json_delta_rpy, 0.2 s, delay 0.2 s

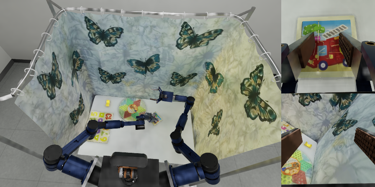R 586 -105 325, 11 99 -1, 75 -7 66, 75. L 519 -171 25, 40 -44 -81, -75 -66 -1, 38. Camera -146 -44 1390, 57 2 -82, 6 -100 2

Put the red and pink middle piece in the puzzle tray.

{"right": {"grip": 1.00}, "left": {"position": {"x": -3.8, "y": 1.8, "z": 0.1}, "grip": 0.51}}
